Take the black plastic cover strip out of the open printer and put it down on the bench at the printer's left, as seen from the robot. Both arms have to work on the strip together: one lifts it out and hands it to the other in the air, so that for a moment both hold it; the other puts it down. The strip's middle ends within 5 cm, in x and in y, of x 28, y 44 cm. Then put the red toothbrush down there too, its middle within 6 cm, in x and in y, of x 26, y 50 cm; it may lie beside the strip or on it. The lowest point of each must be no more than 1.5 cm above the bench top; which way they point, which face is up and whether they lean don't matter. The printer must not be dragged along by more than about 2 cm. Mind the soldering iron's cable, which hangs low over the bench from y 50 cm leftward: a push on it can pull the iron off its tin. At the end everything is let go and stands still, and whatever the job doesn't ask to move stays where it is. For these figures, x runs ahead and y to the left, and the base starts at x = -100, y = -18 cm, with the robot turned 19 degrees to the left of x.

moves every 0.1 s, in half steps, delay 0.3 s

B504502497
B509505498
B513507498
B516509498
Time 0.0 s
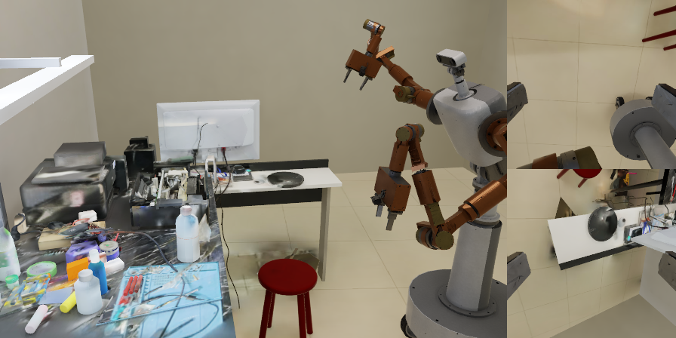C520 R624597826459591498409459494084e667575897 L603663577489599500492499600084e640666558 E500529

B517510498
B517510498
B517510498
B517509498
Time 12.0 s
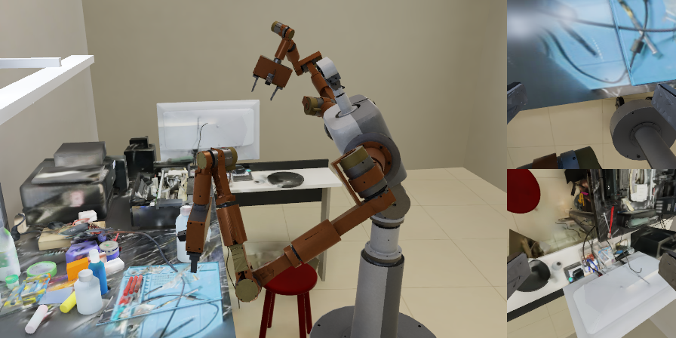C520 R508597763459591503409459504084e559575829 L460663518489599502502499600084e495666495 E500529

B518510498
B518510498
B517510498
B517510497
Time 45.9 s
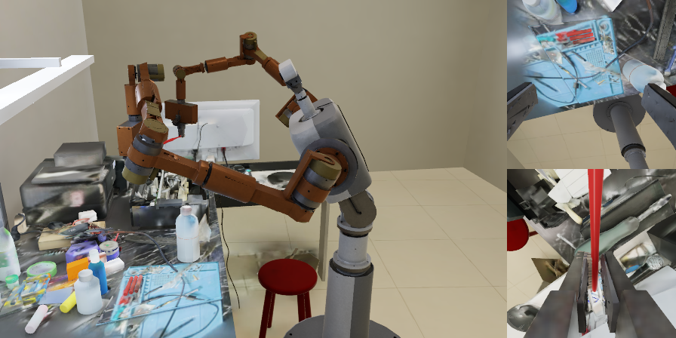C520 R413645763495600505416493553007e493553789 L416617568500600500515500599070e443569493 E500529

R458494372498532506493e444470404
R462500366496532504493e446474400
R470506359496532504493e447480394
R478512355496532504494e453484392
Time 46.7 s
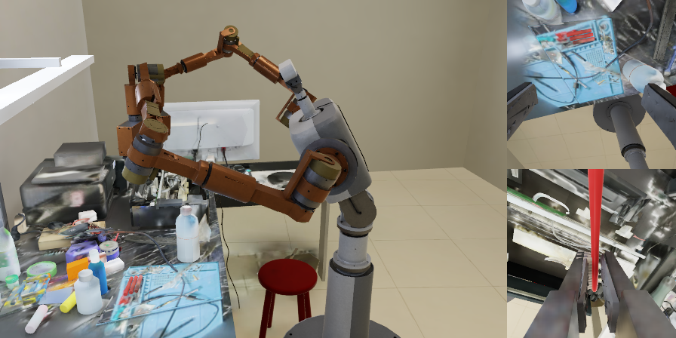C520 R397645708490599504453492588007e471543749 L416617568500600500515500599070e443569493 E500529

R520538355492528498494e475512393
R528540359492528498494e481514395
R534542364494528496493e486518399
R538542372494526496493e490520404
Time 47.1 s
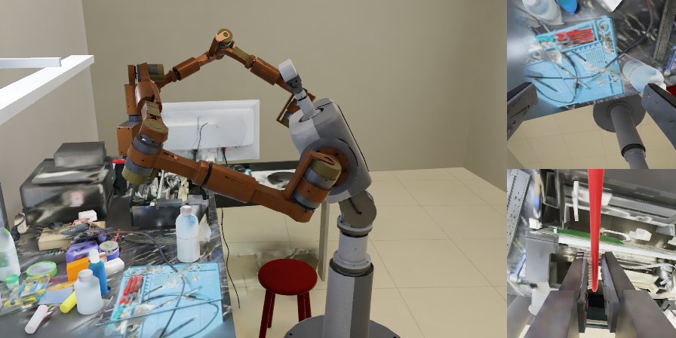C520 R399651677490599501474497597007e464544727 L416617568500600500515500599070e443569493 E500529

R543542380494524496493e496520410
R545540392494522496494e500520418
R546538402494520494493e503520426
R544534414496518494493e503520434
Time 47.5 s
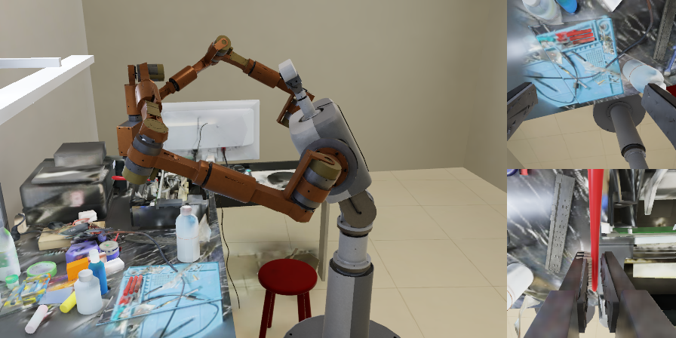C520 R407660650492600497495502600007e462548707 L416617568500600500515500599070e443569493 E500529

R541530426498516496493e505518442
R535526438498514496493e506514452
R530520451498510498493e506512464
R522514465498508498493e505508476
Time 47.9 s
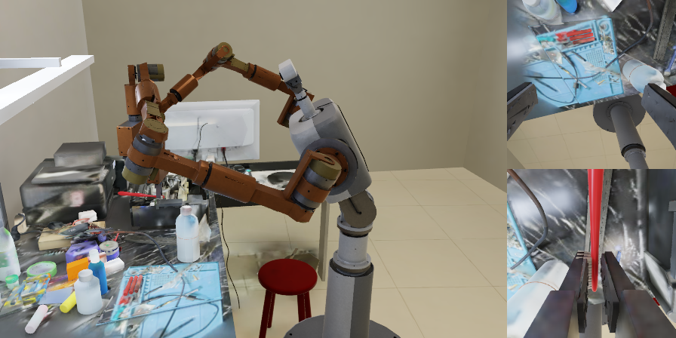C520 R416667631495600495509506599007e462552694 L416617568500600500515500599070e443569493 E500529

R511508481e503504486
R504504494e502500494
hold
hold
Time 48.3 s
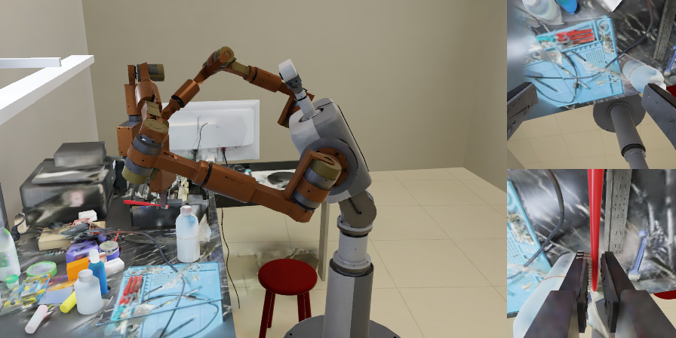C520 R421670623497600493515507599007e463554688 L416617568500600500515500599070e443569493 E500529

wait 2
R494546498e487530489
R488652493e461600468
R496730492e450654454
R514698495e464634462
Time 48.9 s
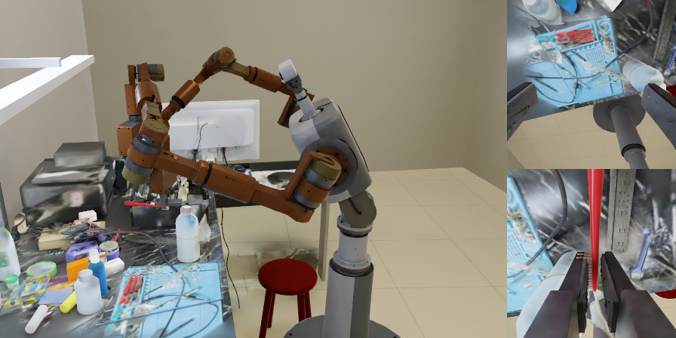C520 R420673622496600492515509598007e461560685 L416617568499600500515500599070e443569493 E500529

R516592499e487562483
R504520502
hold
hold
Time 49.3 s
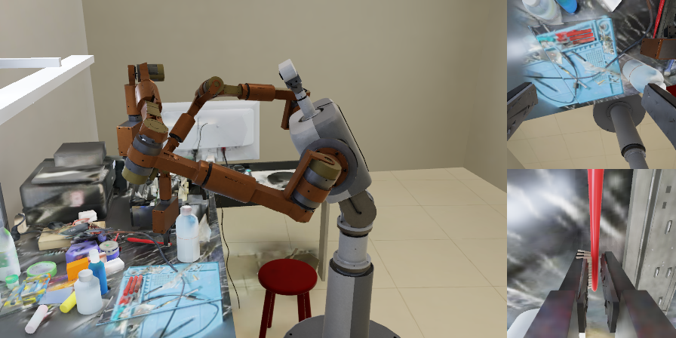C520 R421710622497600494515506599007e455579679 L416617568500600500515500599070e443569493 E500529

hold
R498498500500500500515
R500498500500500500515
R500500500500500500507
hold
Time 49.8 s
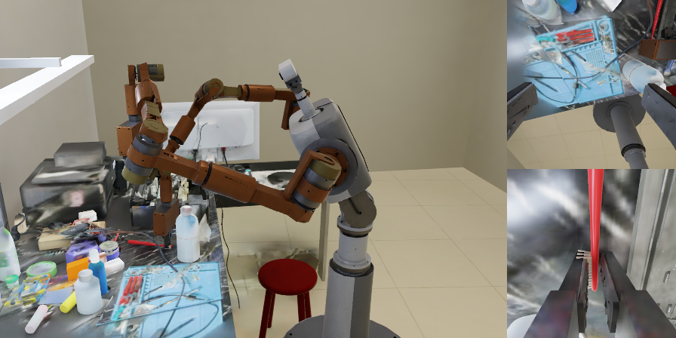C520 R421709622497600494515507599014e455580679 L416617568500600500515500599070e443569493 E500529

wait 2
R500462500
R500426500
R498410504500500500538
R496412508500500502538e506444538
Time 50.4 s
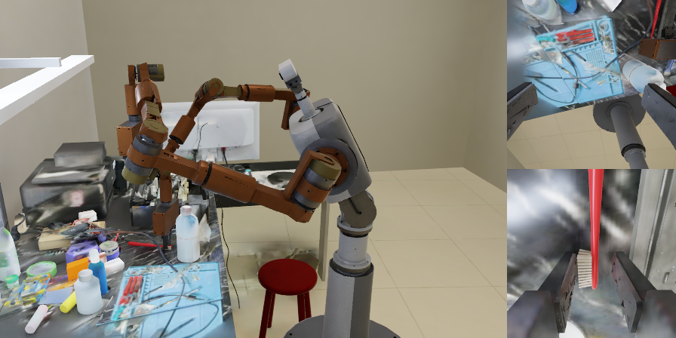C520 R421707622498600494515506599021e455577680 L416618568500600500515500599070e443569493 E500529

R497412516500500502519e506446546
R495412522
R495414524
R497414524
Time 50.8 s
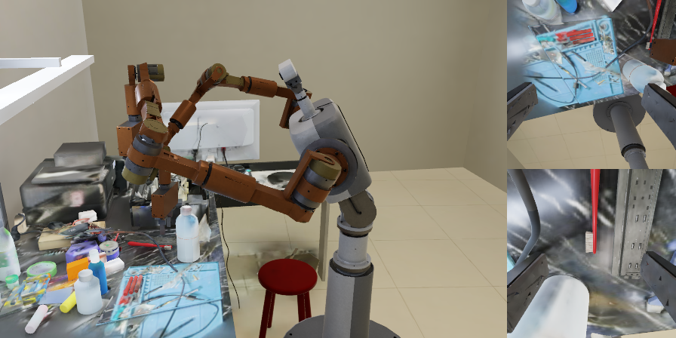C520 R421688623497600494515507599059e458565685 L416618568500600500515500599070e443569493 E500529

R497414524
R497416526
R497416526
R497414524e516460545
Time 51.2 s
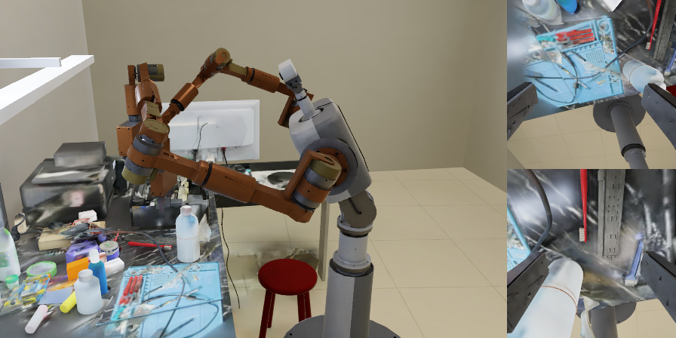C520 R420670629496600494516507599059e461554693 L416618568500600500515500599070e443569493 E500529

R497448514e507482530
R496486504
hold
hold
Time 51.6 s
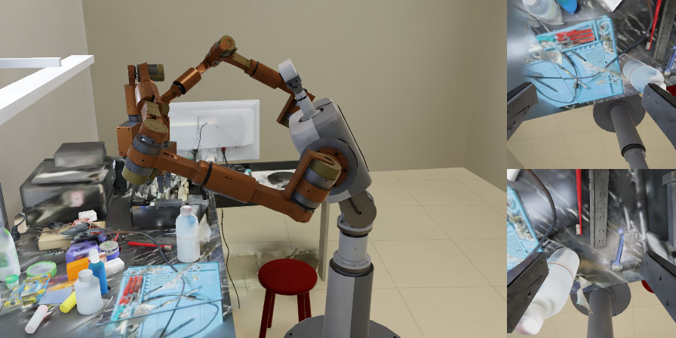C520 R419654633496600493516508598059e464546700 L416617568500600500515500599070e443569493 E500529

hold
hold
hold
hold
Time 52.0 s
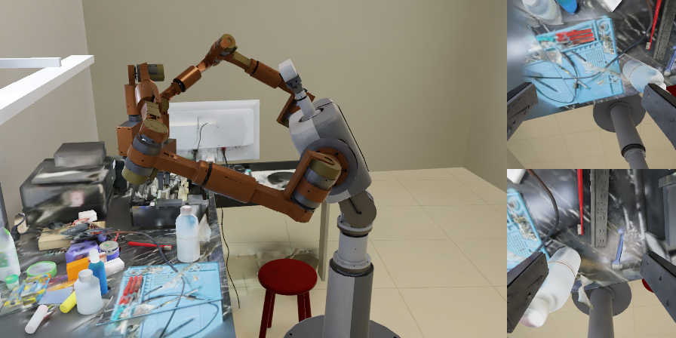C520 R420654633496600493515508598059e464546701 L416617568500600500515500599070e443569493 E500529

hold
hold
hold
hold
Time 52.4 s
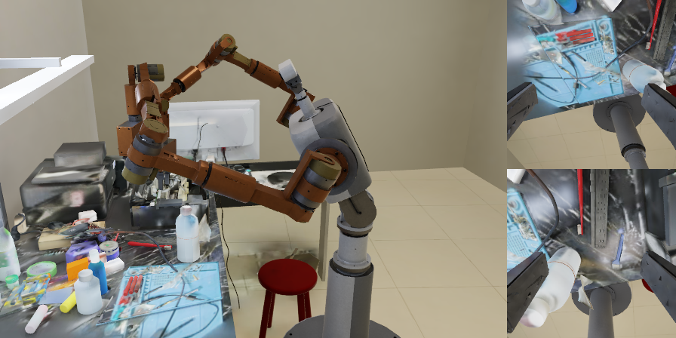C520 R420654633496600493515508598059e464546701 L416617568500600500515500599070e443569493 E500529

hold
hold
hold
hold
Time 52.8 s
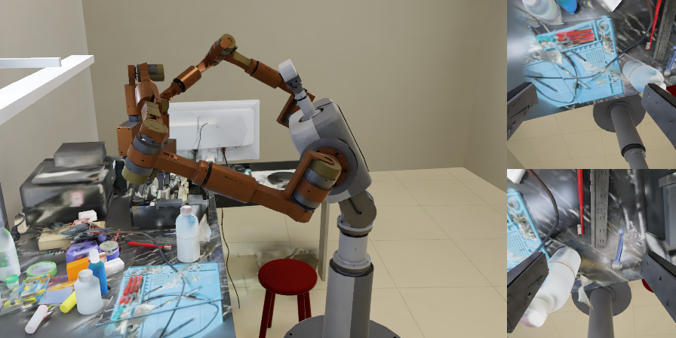C520 R420654633496600493515508598059e464546701 L416617568500600500515500599070e443569493 E500529

done
